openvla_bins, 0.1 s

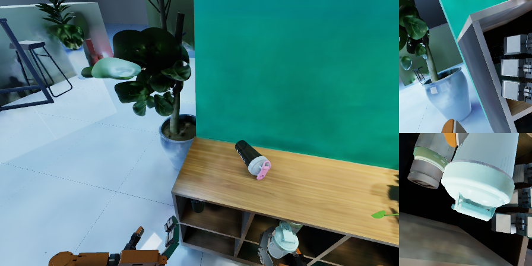R 357 463 713, 47 -46 75, 73 69 -3, 56, tips -129 -43 140, -171 -123 125, -141 -147 126, -106 -164 118. L -217 410 744, -26 -60 76, 90 -44 -4, 81, tips -133 51 135, -174 143 126, -149 171 125, -122 196 113. Base. Camera 935, 0 -77 -63

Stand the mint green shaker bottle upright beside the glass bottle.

130 124 135 127 128 127 123 128 128 128 128 128 128 128 128 128 128 128 128 128 128 128 128 128 128 169 128 128 128 128 128 128 128 128 128 128 128 128 128 128 128
